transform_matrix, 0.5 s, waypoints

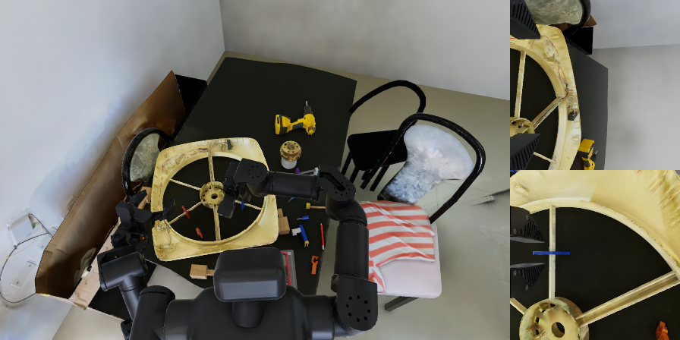R 490 29 129, 22 -9 -97, 38 92 0, 27. L 481 329 220, 92 -28 -27, -29 -96 2, 108. Camera -105 -22 1185, 57 -1 -82, -4 -100 -2
right matrix: -0.898 0.383 0.217 0.490 0.372 0.924 -0.092 0.029 -0.236 -0.002 -0.972 0.129; gripper: 0.027
left matrix: 0.266 -0.290 0.919 0.481 -0.059 -0.957 -0.284 0.329 0.962 0.021 -0.272 0.220; gripper: 0.108

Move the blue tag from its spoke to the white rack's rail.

right matrix: -0.889 0.392 0.237 0.505 0.377 0.920 -0.106 0.021 -0.260 -0.005 -0.966 0.082
